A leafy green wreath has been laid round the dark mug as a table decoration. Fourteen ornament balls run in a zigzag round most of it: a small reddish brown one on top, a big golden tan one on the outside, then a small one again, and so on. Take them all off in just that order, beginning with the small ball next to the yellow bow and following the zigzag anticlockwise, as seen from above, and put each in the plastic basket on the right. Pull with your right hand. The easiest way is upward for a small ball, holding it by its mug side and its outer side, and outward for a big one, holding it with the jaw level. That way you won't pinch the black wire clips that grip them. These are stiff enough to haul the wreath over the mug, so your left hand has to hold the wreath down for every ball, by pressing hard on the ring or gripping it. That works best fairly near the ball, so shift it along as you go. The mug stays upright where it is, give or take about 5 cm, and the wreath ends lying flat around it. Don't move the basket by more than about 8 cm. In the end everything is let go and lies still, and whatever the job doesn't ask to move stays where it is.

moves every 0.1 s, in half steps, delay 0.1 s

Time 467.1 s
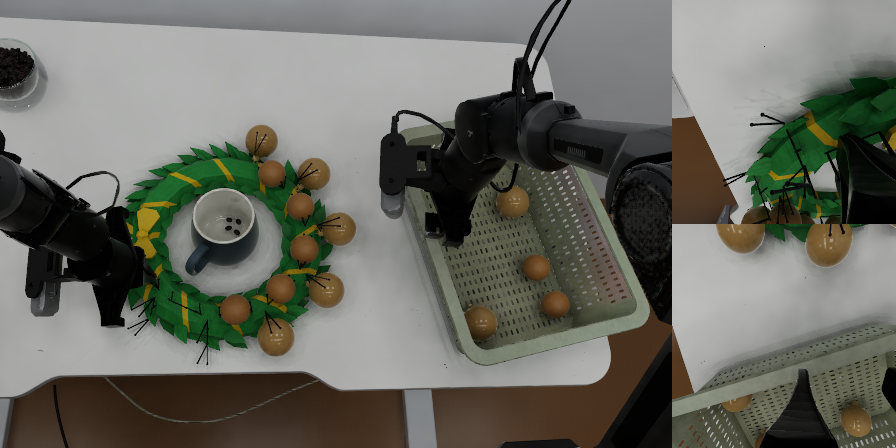C564 R551679335496600504504496600058 L464704321533594513493489599000

R347510418494476513500 L491518496
R348516422496478513500 L491516496
R348524424498480513500 L491516496
R350532425498482513500 L491518496
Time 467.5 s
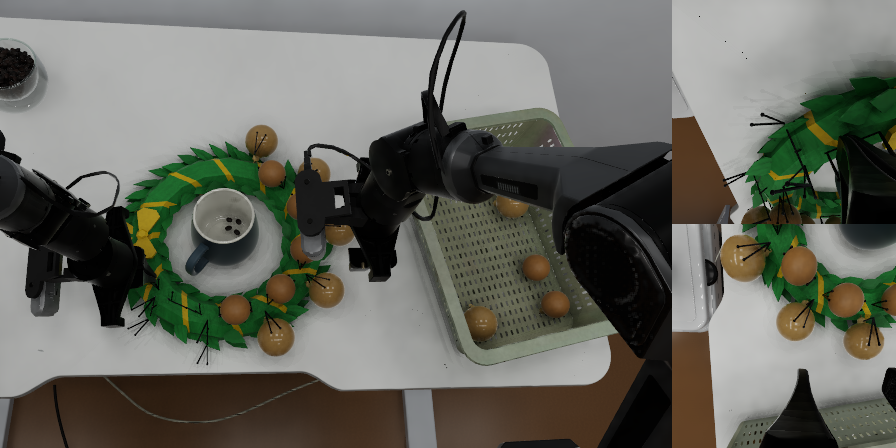C564 R526681323489599501490498600058 L464704321533594513493489599000

R358530434500486510500 L491518496
R368526443501488508500 L491516496
R392520452501494506500 L491518496
R414516461499496504500 L491518496
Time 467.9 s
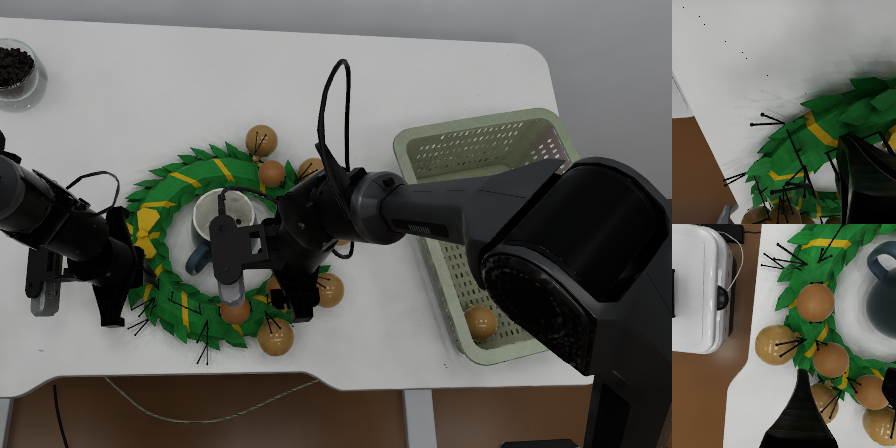C564 R504686313484599499483498598058 L464704321533594513493489599000

R451510476 L491516496
R477506488 L491516496
R495502493 L491518496
R497502494 L491518496
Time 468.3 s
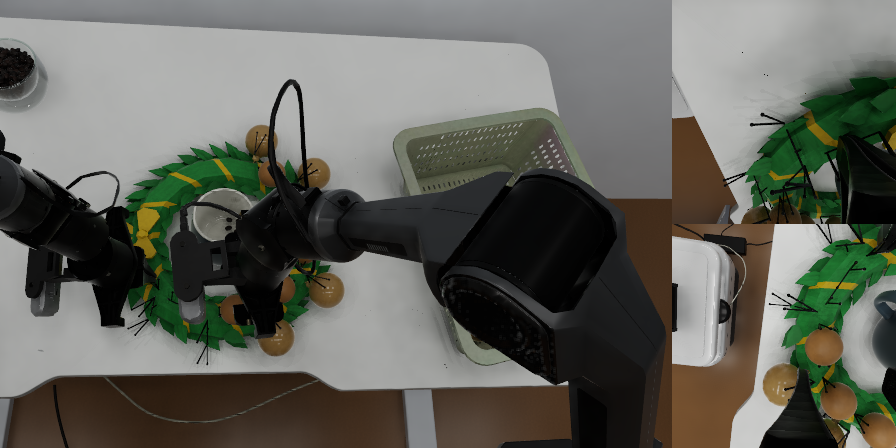C564 R496687310482598499482498598058 L464704321533594513493489599000

R497502494 L491518496
R497500494 L491518494
R499500496 L491516496
L491516496
L491518496
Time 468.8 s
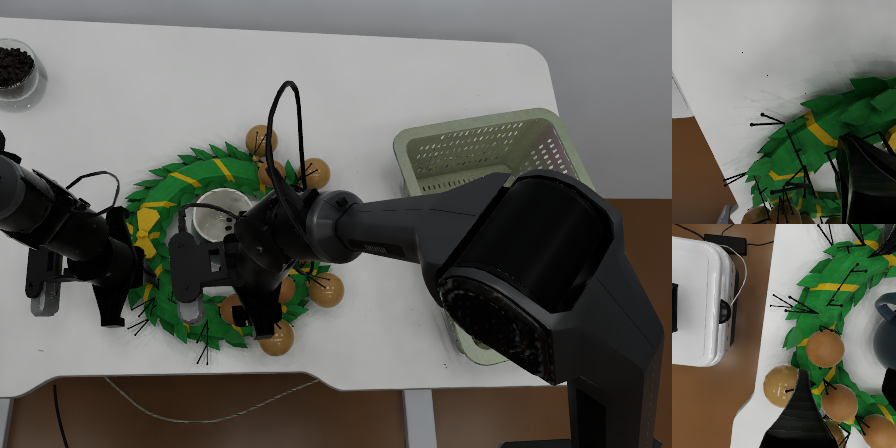C564 R495688310482598499482498598058 L464704321533594513493489599000

L491518496
L491518496
L491516496
L491516496
R495522497 L491518496
R489542496 L491518496
R485564497 L491516496
R480572500 L491516496
R480562504 L489520494
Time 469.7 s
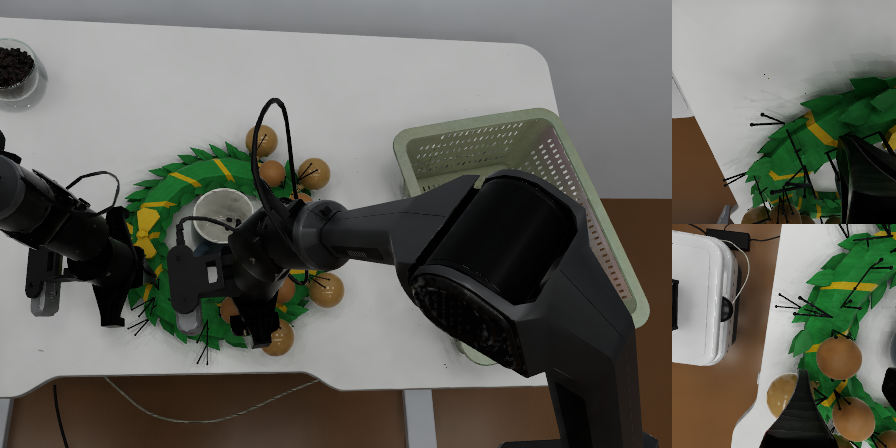C564 R495695308484599498481499598058 L464704321533594513493489599000

R483550505 L488522492497500505500
R487532506 L488524490497500507500
R489520506 L486524488495500507500
R491508504503502504491 L485526486495500507500
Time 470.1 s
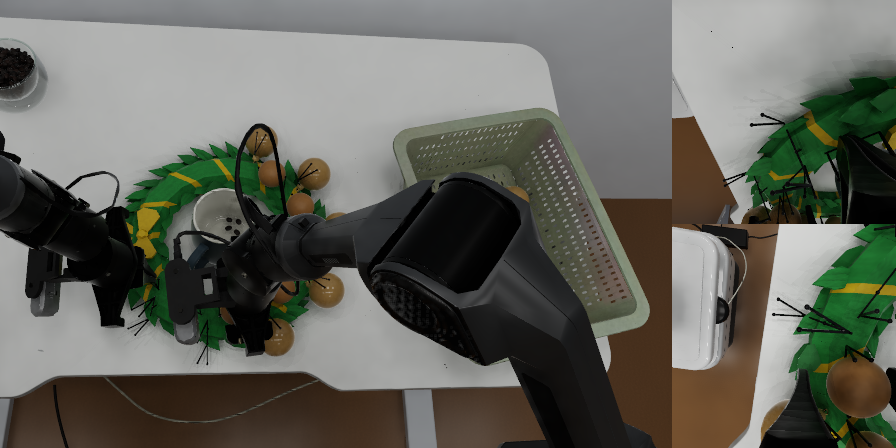C564 R493703308485599498480499598058 L464704321533593513493489599000

R492502503503502504491 L485528484495500507500
R492500503503502504460 L485528486495500507500
R494500503501502504460 L485528486495500507500
R496500501500502502463 L485528486493500507500
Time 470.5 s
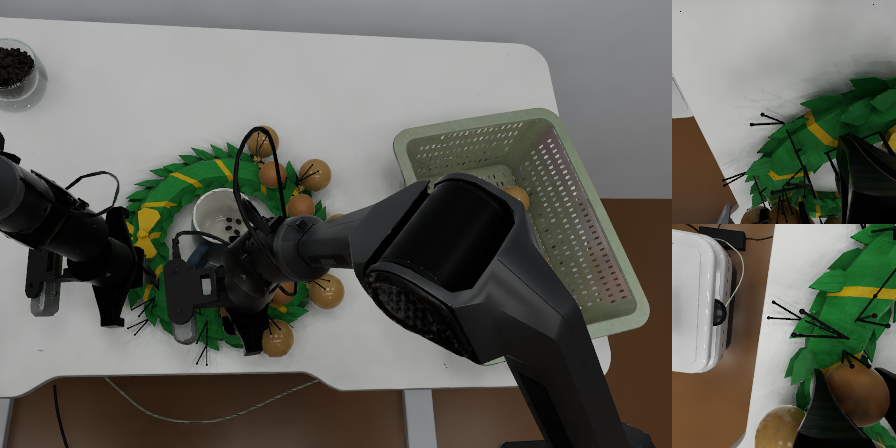C564 R492704309484599499481498598038 L464704321533593513494488599000

R498500500500500502463 L485528486493500507500
R498500500500502502463 L485528486495500507500
R494488503 L485528486495500507500
R492474503 L483528485495500507500
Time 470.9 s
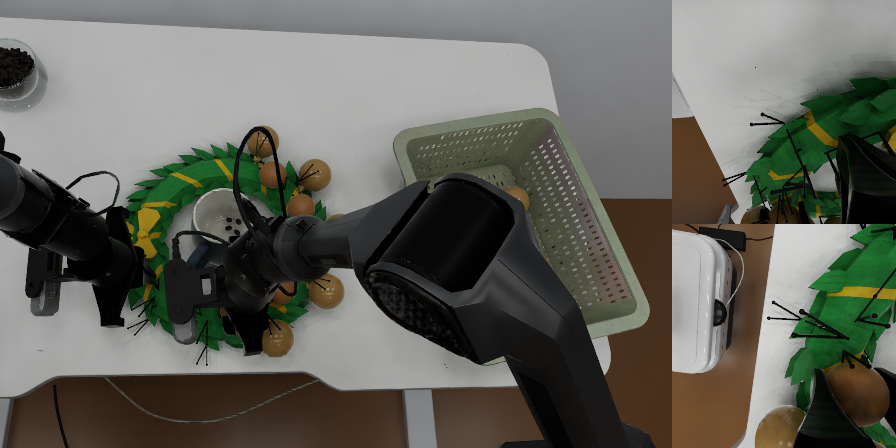C564 R492704309484599499481498598037 L464704321533593513494489599000

R494450503 L485528486495500507500
R496428501 L485528486495500507500
R510402510 L485528486496500509500
R526390518499502504490 L485528484496500509500
